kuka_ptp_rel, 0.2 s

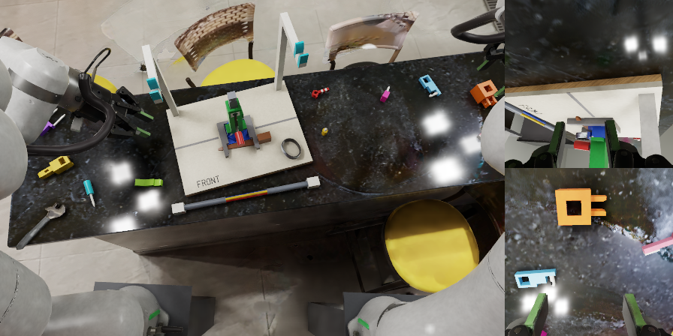R joints -2 30 -25 -100 18 124 36, 592 -565 137, -2 6 -100, -94 -35 0, 68. L joints 10 17 7 -130 -45 117 -41, 462 304 91, -9 -66 -74, 99 -1 -12, 36. Camera 75 5 917, 32 2 -95, 4 -100 -1

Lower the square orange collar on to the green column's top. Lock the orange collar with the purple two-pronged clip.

R: PTP_REL {A1 -1.33, A2 2.87, A3 0.40, A4 2.83, A5 0.14, A6 1.26, A7 -0.96}
R: GRIP(67.8)
L: PTP_REL {A1 0.44, A2 0.39, A3 0.09, A4 1.06, A5 1.98, A6 -0.36, A7 2.56}
L: GRIP(36.3)
